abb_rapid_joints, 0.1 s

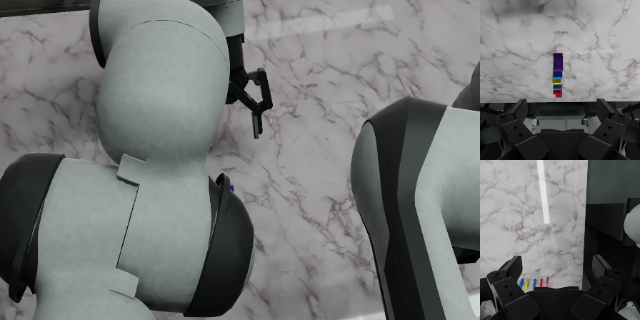R joints -28 -45 24 -154 18 109 29, 318 -223 302, -3 2 -100, -100 2 3, 85. L joints -29 53 18 -64 -24 72 -54, 531 -6 133, -70 -1 -71, 0 -100 1, 85. Camera 111 25 945, 42 -5 -91, -12 -99 0
T_ROB_R: MoveAbsJ [-28.2,-45.0,23.9,-154.2,18.3,108.6,29.0], vmax, fine, tool0;
T_ROB_R: g_MoveTo 84.8;
T_ROB_L: MoveAbsJ [-28.6,53.3,18.4,-64.5,-24.3,71.9,-54.1], vmax, fine, tool0;
T_ROB_L: g_MoveTo 84.9;

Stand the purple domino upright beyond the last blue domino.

T_ROB_L: MoveAbsJ [-28.8,52.5,18.5,-64.9,-23.4,70.3,-54.4], vmax, fine, tool0;
T_ROB_L: g_MoveTo 84.7;
